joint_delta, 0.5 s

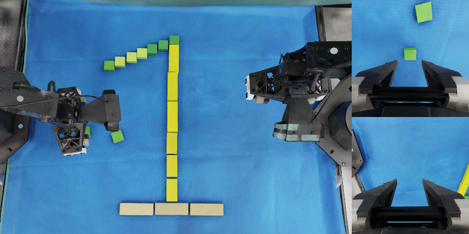R joints -8 -17 35 0 72 -98, 41 -220 164, 0 -1 -100, 0 100 -1, 47. L joints -2 -9 50 -1 47 -11, -10 230 59, 0 -1 -100, -99 -15 0, 46. Camera -158 8 801, 23 -2 -97, 0 -100 2

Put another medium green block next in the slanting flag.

R500500500500500500501 L496510512500483491501
